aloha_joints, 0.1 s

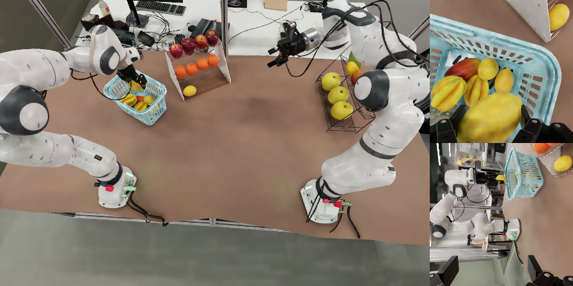R joints 1 18 5 -99 68 82 -35, 511 -202 407, -41 87 -25, 18 -20 -96, 89. L joints -18 -19 9 -146 -1 133 5, 444 456 246, 10 -8 -99, -23 -97 5, 74. Camera -286 2 1112, 44 2 -90, 7 -100 1
[-0.322, -0.339, 0.162, -2.542, -0.012, 2.316, 0.086, 0.82, 0.023, 0.308, 0.088, -1.725, 1.185, 1.426, -0.618, 1.00]

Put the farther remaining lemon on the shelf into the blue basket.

[-0.295, -0.420, 0.207, -2.588, -0.008, 2.299, 0.172, 0.37, 0.023, 0.308, 0.088, -1.725, 1.185, 1.426, -0.618, 1.00]
